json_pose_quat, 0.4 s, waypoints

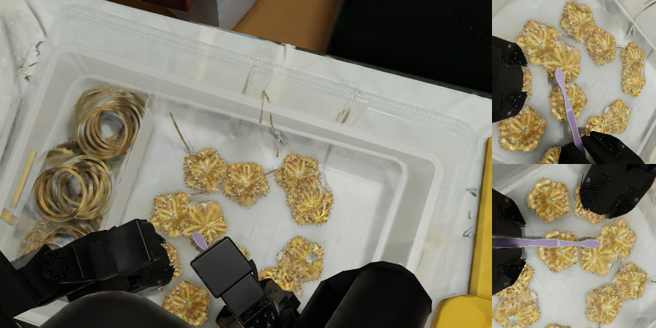R 183 12 38, 19 25 -95, 79 -61 0, 13. L 210 139 28, 30 -41 -86, -81 -59 -1, 0. Camera 162 5 977, 21 6 -98, 26 -96 0
{"right": {"position": [0.183, 0.012, 0.038], "rotation": [0.073, -0.886, -0.435, -0.142], "gripper": 0.013}, "left": {"position": [0.210, 0.139, 0.028], "rotation": [0.115, 0.859, -0.440, 0.236], "gripper": 0.000}}

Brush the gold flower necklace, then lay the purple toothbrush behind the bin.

{"right": {"position": [0.175, -0.007, 0.036], "rotation": [0.067, -0.883, -0.447, -0.131], "gripper": 0.000}, "left": {"position": [0.206, 0.139, 0.024], "rotation": [0.116, 0.861, -0.438, 0.231]}}
